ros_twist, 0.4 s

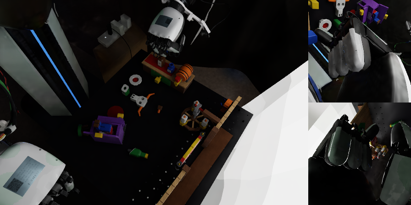R 429 -281 215, -1 42 -91, -100 -2 0, 23, tips 38 96 70, 40 48 74, 24 75 5, 40 72 -8, 55 71 -20. L 374 203 127, -19 3 -98, -1 -100 -2, 14, tips 19 -92 79, 18 -51 80, 14 -73 18, 31 -74 7, 48 -74 -3. Camera 628 -214 665, -28 38 -88, 80 59 0

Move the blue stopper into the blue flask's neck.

right_twist: {linear: {x: 0.000, y: 0.000, z: 0.000}, angular: {x: 0.00, y: 0.00, z: 0.00}}
right_gripper: {position: 0.028}
right_thumb: {thumb_x: 0.000, thumb_y: 0.000, thumb_z: 0.000}
right_index: {index_x: 0.000, index_y: 0.000, index_z: 0.000}
right_middle: {middle_x: 0.000, middle_y: 0.000, middle_z: 0.000}
right_ring: {ring_x: 0.000, ring_y: 0.000, ring_z: 0.000}
right_little: {little_x: 0.000, little_y: 0.000, little_z: 0.000}
left_twist: {linear: {x: 0.037, y: -0.003, z: -0.017}, angular: {x: -0.01, y: 0.01, z: 0.03}}
left_gripper: {position: 0.000}
left_thumb: {thumb_x: 0.000, thumb_y: 0.000, thumb_z: 0.000}
left_index: {index_x: 0.000, index_y: 0.000, index_z: 0.000}
left_middle: {middle_x: 0.000, middle_y: 0.000, middle_z: 0.000}
left_ring: {ring_x: 0.000, ring_y: 0.000, ring_z: 0.000}
left_little: {little_x: 0.000, little_y: 0.000, little_z: 0.000}
